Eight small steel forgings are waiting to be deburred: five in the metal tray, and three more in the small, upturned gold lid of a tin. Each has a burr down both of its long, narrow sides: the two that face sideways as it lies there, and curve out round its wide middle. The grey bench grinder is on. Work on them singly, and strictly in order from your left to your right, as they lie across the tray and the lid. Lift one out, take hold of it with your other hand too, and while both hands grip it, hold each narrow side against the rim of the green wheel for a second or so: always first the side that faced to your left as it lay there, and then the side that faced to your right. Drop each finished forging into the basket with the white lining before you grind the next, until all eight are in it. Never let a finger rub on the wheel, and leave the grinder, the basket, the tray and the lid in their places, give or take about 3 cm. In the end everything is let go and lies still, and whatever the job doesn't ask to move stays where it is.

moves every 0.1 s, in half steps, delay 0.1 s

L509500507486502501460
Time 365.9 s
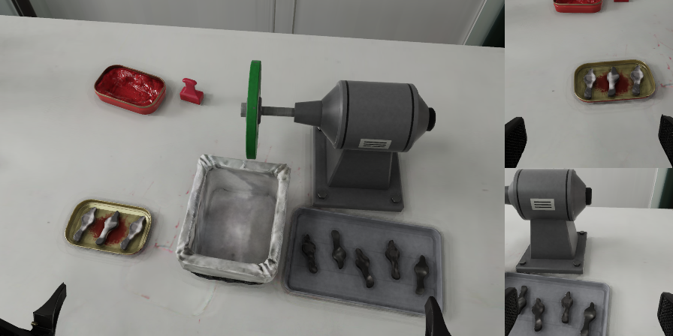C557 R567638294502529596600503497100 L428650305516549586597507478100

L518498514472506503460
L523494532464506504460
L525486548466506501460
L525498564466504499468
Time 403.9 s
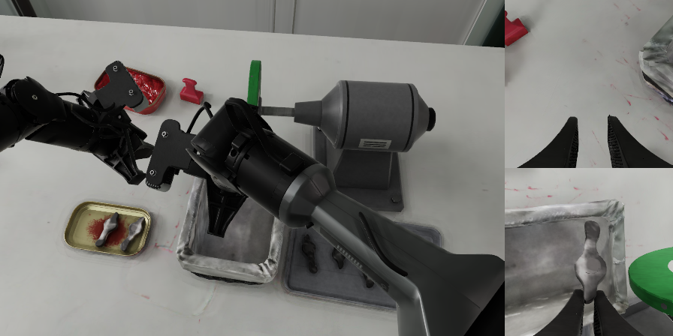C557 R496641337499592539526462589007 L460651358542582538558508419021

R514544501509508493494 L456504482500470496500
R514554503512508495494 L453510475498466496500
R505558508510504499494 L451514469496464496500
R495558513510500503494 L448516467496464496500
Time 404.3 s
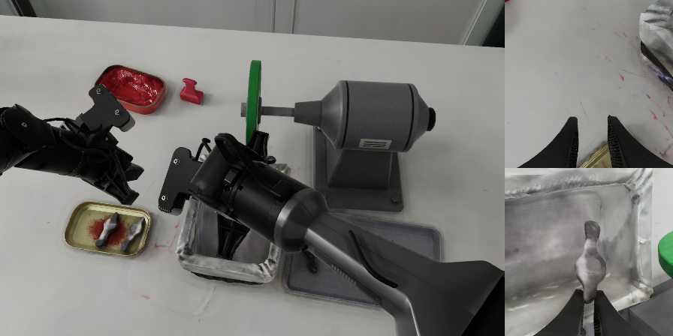C557 R501650334507592540529460587007 L455656350538584538568502427021

R489550515508498503494 L453512475500468496500
R489548513506498503494 L453512473500468498500
R491548511506498503494 L453514469500466498500
R491534511506498503494 L462504484502472498500
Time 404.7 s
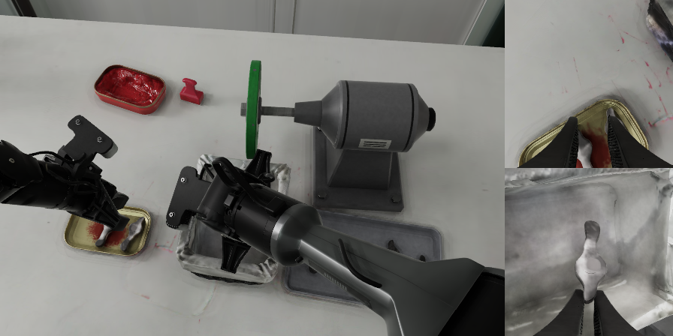C557 R502659333508591541529459586007 L449662340533587537578497438021

R489516513506496503494 L462504484502474500500
R487502513506496503494 L464502486502474500500
R487498513506496503494 L467502489504476500500
R489498513506498503518 L469500493504480502500
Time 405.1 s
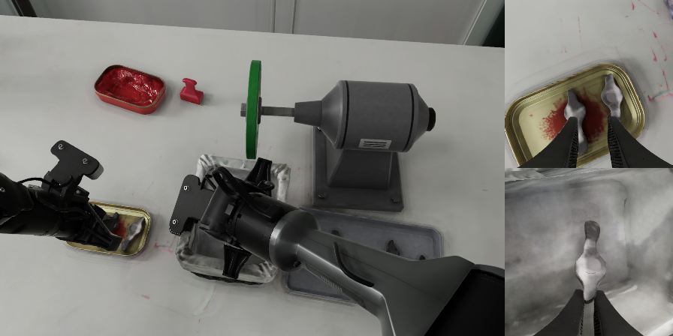C557 R502662333508591541529459586007 L445666333529589536585494448021

R489498513504498504518 L472498497506482501500
R491498511504498504512 L474494501506484501500
R495498507 L479490510508488501500
R494498505 L481488514508488501500
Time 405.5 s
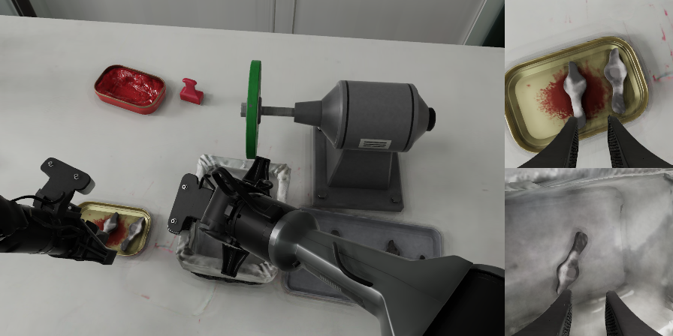C557 R501662334506590543529458586023 L442668328526590535588493454021

L481490514508490501500
L479490512508488501500
L479490510508490501500
L481490510508488501500
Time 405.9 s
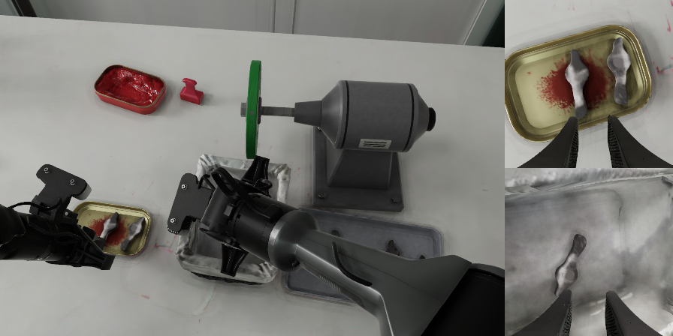C557 R501663335506590543529457586023 L441669326525590535590492456021

L481490512508488501500
L486486518510490501500
L488484521510494501500
L488484523510494501500
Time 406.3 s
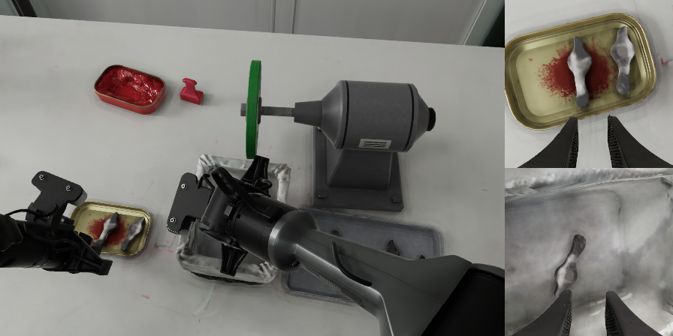C557 R501662335506590543529457586023 L440670324524591535591492459021

L488484523510494501500
L488484523510494501500
L489482525510494501500
L492486521508496501500
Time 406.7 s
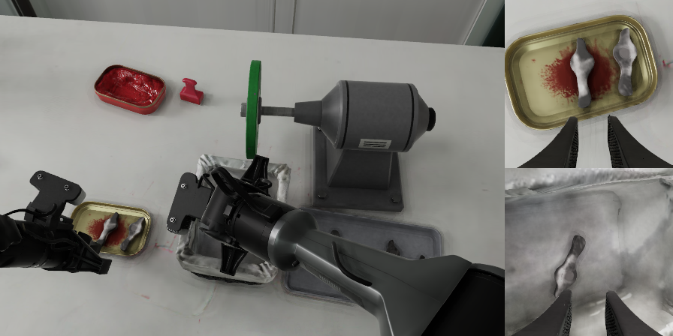C557 R501662335506590543529457586023 L439670325523590536591492460021

L496488517506498501500
L497490512
L499494508
L500498504
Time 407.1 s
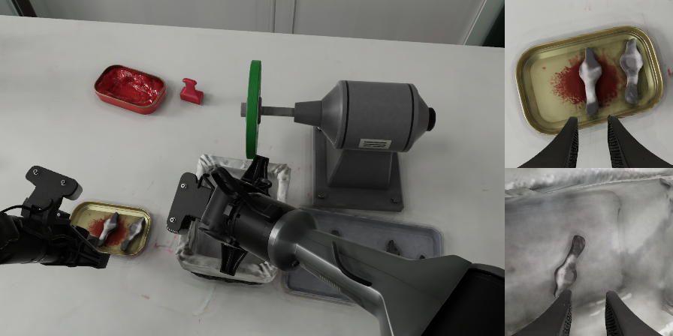C557 R501662335506590543529457586023 L439668327522589539592494461021

hold
hold
hold
hold
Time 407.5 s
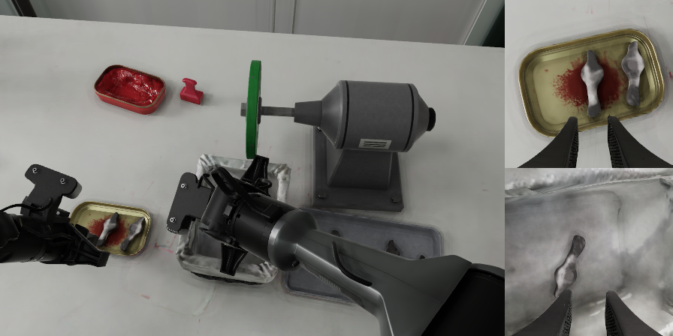C557 R501662335506590543529457586023 L438668327522589539592494461021

hold
hold
hold
hold
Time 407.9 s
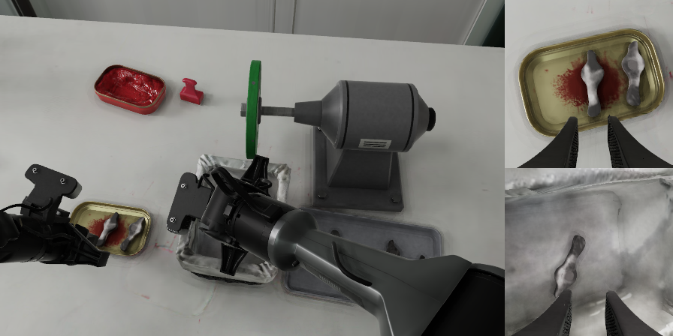C557 R501662335506590543529457586023 L438668327522589539592494461021

hold
hold
hold
hold
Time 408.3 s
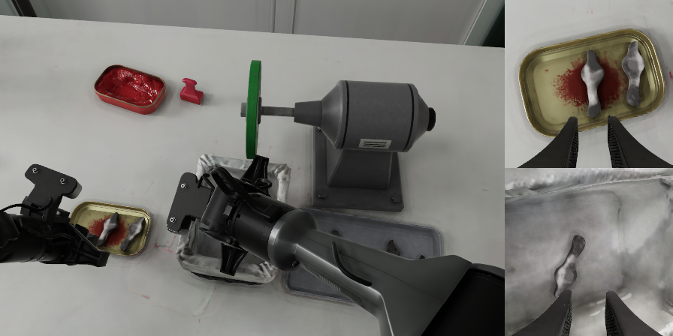C557 R501662335506590543529457586023 L438668327522589539592494461021

hold
hold
hold
hold
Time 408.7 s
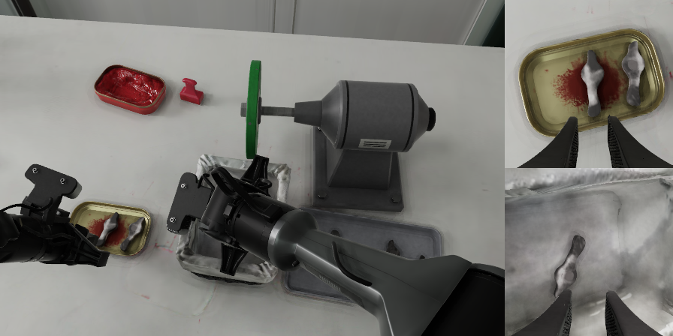C557 R501662335506590543529457586023 L438668327522589539592494461021

hold
hold
hold
hold
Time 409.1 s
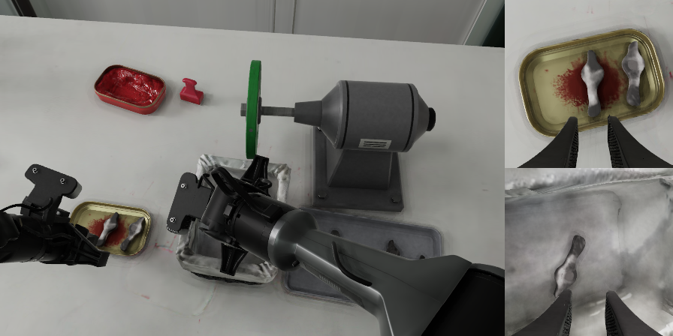C557 R501662335506590543529457586023 L438668327522589539592494461021

hold
hold
hold
hold
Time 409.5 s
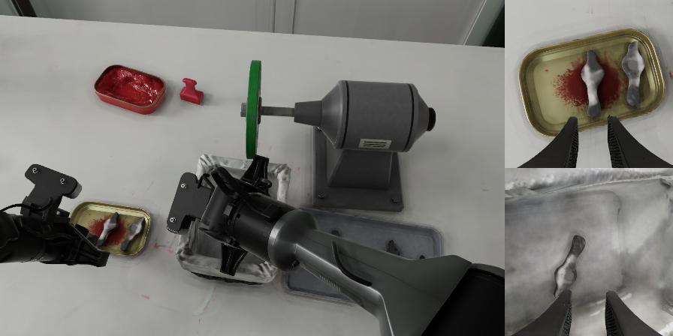C557 R501662335506590543529457586023 L438668327522589539592494461021

hold
hold
hold
hold
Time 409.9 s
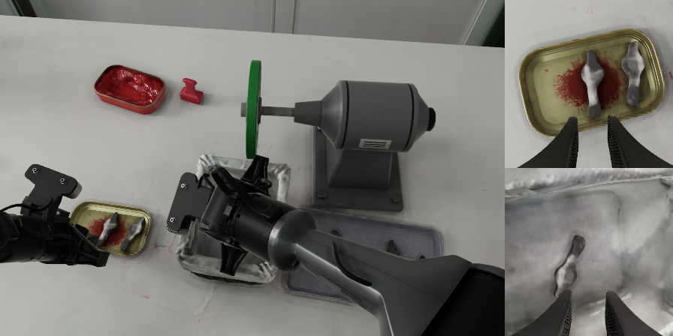C557 R501662335506590543529457586023 L438668327522589539592494461021

hold
hold
hold
hold
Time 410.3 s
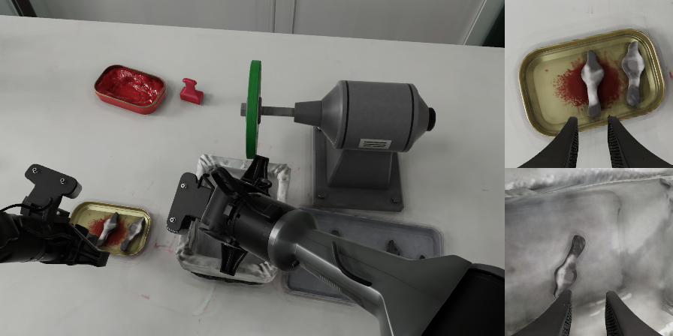C557 R501662335506590543529457586023 L438668327522589539592494461021

hold
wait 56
L505510506500500498500
L509520511
L511522511500500496500
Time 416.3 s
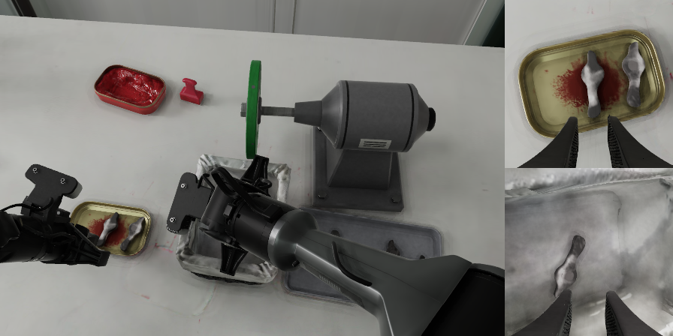C557 R501662335506590543529457586023 L439669328522589539592494462021

L509520511
L509518509
L509518507
L509514505
